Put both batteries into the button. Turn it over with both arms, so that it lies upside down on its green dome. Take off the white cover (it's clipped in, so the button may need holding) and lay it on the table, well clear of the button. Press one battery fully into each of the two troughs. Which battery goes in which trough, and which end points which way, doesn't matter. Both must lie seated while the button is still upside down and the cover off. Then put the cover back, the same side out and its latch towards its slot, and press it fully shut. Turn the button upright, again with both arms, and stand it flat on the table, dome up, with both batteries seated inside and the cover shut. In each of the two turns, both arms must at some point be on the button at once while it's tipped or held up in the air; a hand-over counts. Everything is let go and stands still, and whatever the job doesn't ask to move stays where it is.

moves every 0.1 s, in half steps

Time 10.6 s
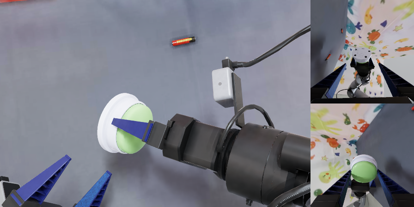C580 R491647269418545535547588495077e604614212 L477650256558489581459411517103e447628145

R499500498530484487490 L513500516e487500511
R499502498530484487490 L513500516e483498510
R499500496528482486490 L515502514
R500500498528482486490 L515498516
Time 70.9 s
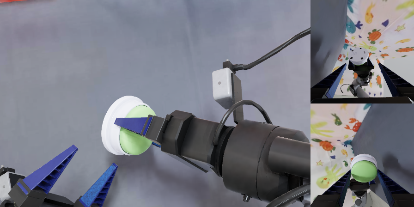C580 R492650269423555532551583479077e607606222 L479649258559489580458411519103e439626145

R502516500495496480490 L463494450
R502520499493496478490 L460484447
R502518500493498480490 L461486449
R502522499492496475490 L480492474
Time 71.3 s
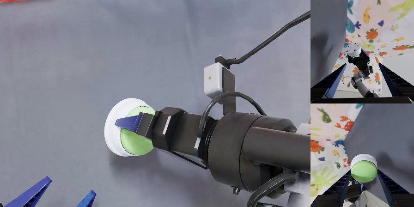C580 R493655268433569527565572477077e602605229 L472647248559490580458411519103e436623137

R507530498489494468490 L496500493
R506530500490494467490 L500500500
R506532500488496466490
R506534500488496466490
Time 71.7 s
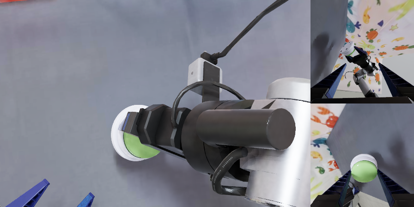C580 R495662268451586517581552474077e592602238 L471646248559490580458411519103e436623137

R508534502490494467490
R508536502490494467490
R508538502490494467490e424498524
R508540500488496466490e419498519
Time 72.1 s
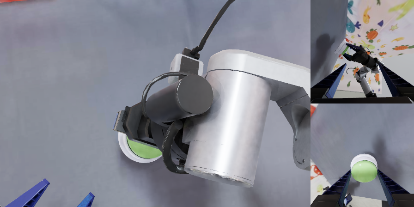C580 R497670267474596508593528474077e577600244 L471646248559489580458411519103e436623137

R508540500488496466490
R510540502490496467490
R508536500491496471490
R508530500493498478490
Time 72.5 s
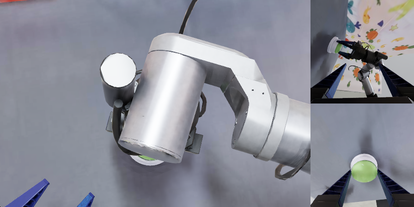C580 R498677267495600500597505476077e562599247 L471646248558489580458411519103e436623137

R506522501497500487490
R504518501
R502516500
R500514500
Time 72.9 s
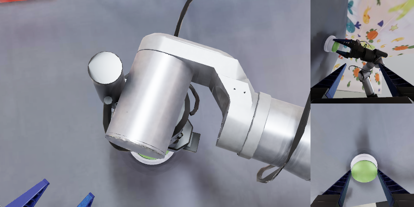C580 R499681268499600500597501476077e558599246 L471646248558489580458411519103e436623136

R500516498499500498490
R500516498
R500514498
R500508500500498498490
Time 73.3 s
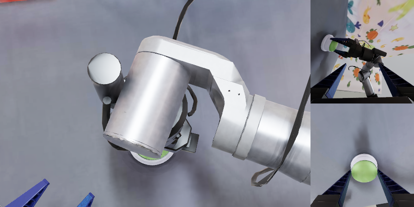C580 R499683268500600499597500476077e557599246 L471646248558489580458411519103e436623136

R500504498
hold
hold
hold
R500500500500500500527
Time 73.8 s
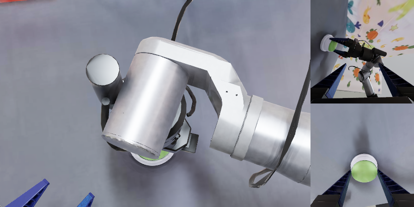C580 R499684267500600499597500477081e556600245 L471646248558489580458411519103e436623136

R500500500500500500527
R500500500500500500518
hold
hold
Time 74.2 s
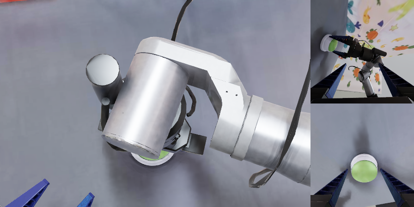C580 R499684267500600499597500477102e556599246 L471646248558489580458411519103e436623136

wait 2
R502466500
R502432500
R502414507
R509416506
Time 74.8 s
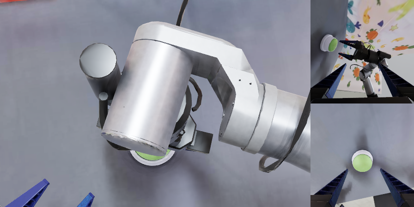C580 R501671267501600499597499477102e559595249 L471646248558489580458411519103e436623136

R518420509
R522420510
R513452507
R501484504e504482509
